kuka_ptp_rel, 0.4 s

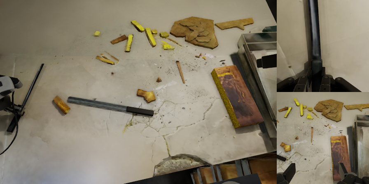R joints -7 -64 -6 -160 1 123 -9, 343 -366 396, 48 1 -88, -3 -100 -3, 89. L joints 25 23 -5 -129 6 152 38, 504 487 19, 0 0 -100, -39 -92 0, 23. Camera 147 21 772, 43 -8 -90, -19 -98 0

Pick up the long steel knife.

R: PTP_REL {A1 0.35, A2 1.68, A3 -1.08, A4 0.65, A5 -1.10, A6 -0.56, A7 -2.98}
L: PTP_REL {A1 -0.06, A2 -0.01, A3 0.03, A4 -0.05, A5 0.05, A6 0.09, A7 -0.06}
L: GRIP(50.1)
